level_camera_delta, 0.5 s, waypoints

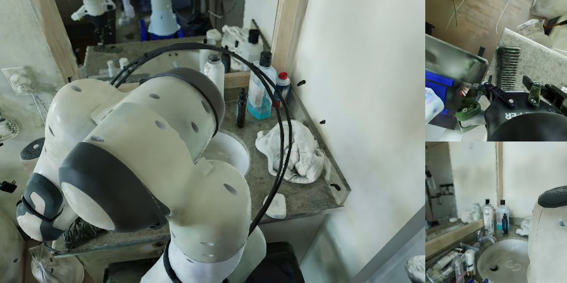R -359 834 431, 2 100 0, -52 1 85, 81. Camera 867, 0 74 67, 100 0 0

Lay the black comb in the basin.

R492525500500501502501
